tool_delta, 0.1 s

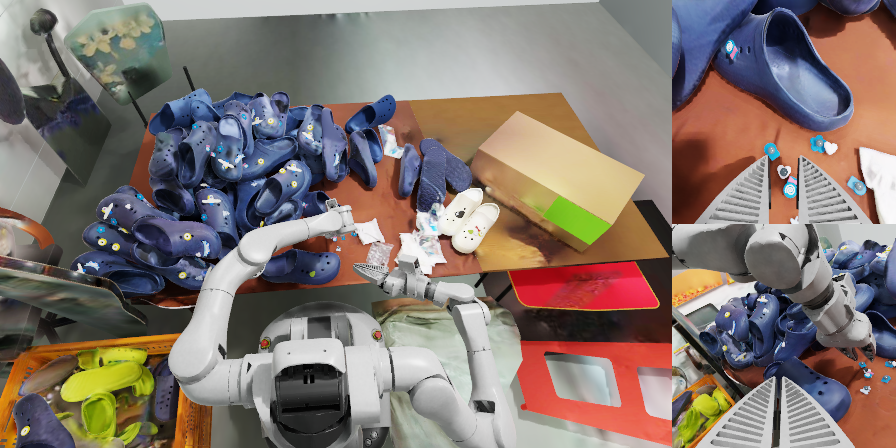R 65 1074 532, -85 28 44, 52 41 75, 4. L -26 1243 786, -13 89 44, 95 -1 30, 29. Camera 1298, 0 84 55, 100 1 0

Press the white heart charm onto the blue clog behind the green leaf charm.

R499502499500500500501 L499500500500500500499
